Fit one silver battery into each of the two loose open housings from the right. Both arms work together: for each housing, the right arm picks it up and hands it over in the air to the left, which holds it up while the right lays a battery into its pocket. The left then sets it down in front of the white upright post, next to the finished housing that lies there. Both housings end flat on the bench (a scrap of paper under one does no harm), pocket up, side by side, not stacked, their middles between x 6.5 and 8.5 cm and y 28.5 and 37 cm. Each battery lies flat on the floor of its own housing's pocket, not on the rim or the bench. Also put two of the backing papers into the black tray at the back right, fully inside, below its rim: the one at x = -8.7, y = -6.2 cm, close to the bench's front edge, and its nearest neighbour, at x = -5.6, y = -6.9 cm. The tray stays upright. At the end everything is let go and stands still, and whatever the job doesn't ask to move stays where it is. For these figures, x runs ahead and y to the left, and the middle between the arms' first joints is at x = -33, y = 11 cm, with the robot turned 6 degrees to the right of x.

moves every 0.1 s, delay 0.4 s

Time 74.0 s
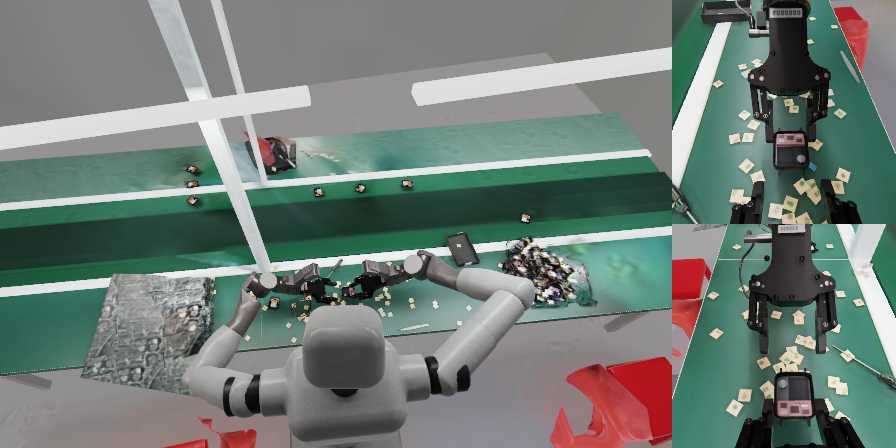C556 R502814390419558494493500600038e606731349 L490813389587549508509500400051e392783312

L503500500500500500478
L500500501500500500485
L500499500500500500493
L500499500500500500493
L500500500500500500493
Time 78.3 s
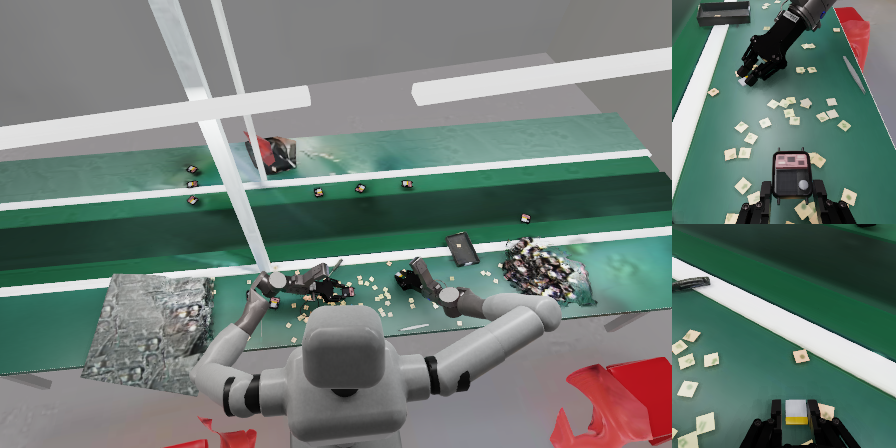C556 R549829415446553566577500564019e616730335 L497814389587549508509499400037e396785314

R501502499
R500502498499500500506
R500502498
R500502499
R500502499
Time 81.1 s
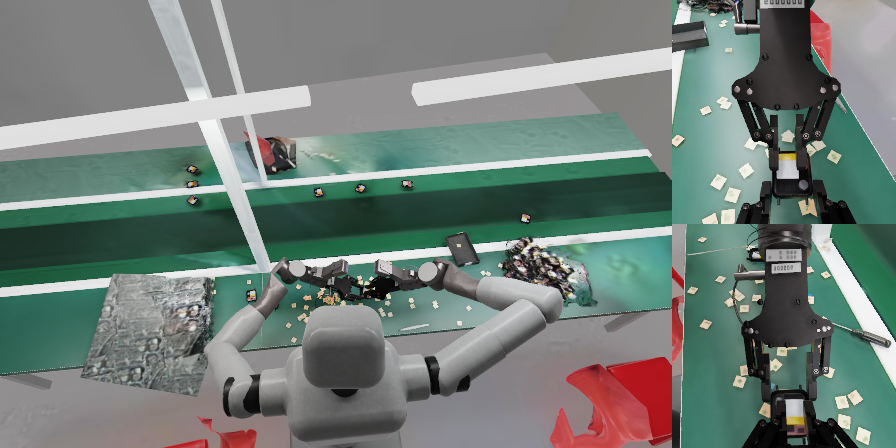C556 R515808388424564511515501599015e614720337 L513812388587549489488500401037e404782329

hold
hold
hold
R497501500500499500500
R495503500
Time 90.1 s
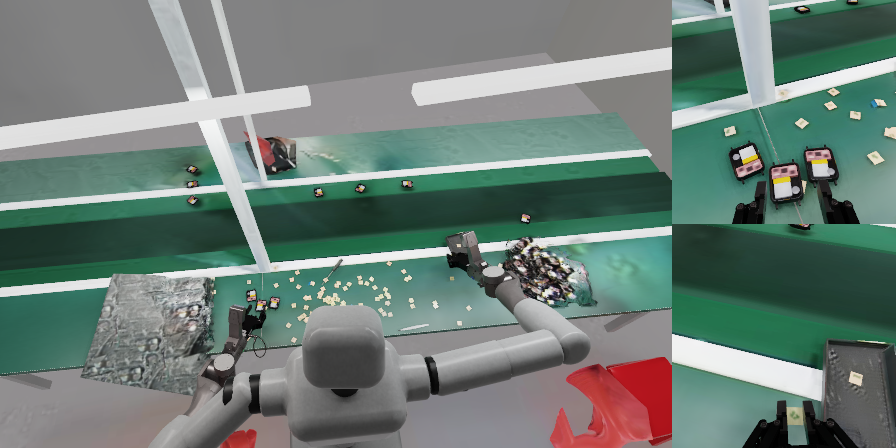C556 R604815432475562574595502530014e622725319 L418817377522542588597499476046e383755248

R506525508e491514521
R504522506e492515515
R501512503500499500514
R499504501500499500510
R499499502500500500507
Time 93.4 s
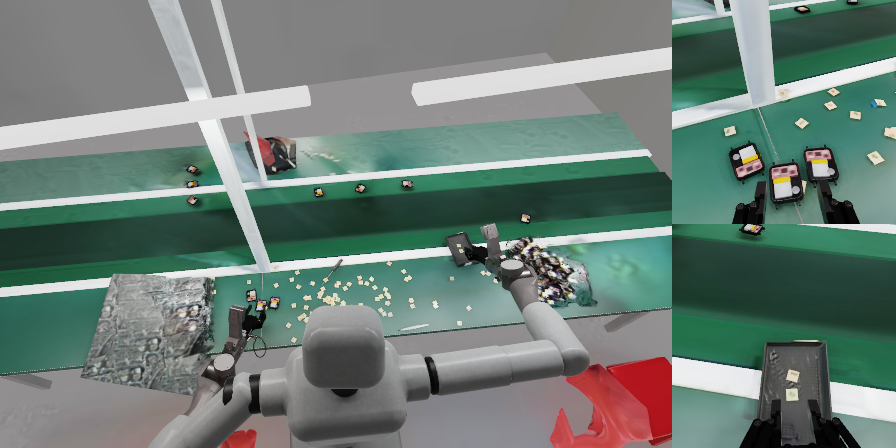C556 R617810432481563575597500525024e624731311 L418817377522542588597499476046e383755248

hold
hold
hold
hold
hold
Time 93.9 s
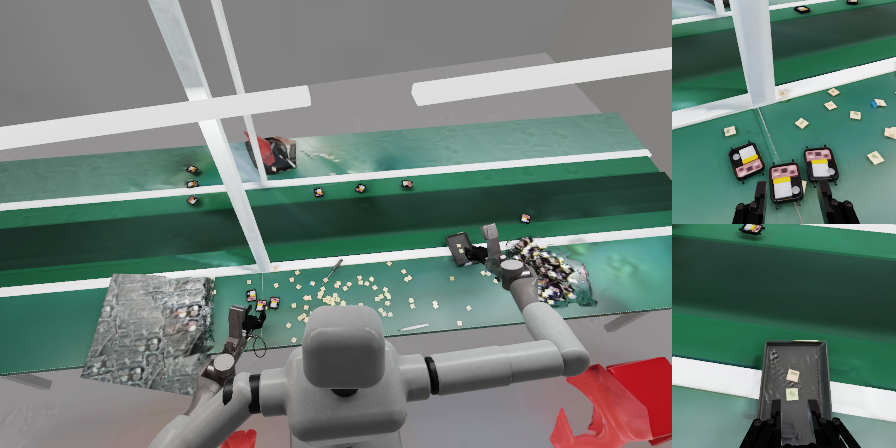C556 R617811432481563575597500525024e624731311 L418817377522542588597499476046e383755248

done
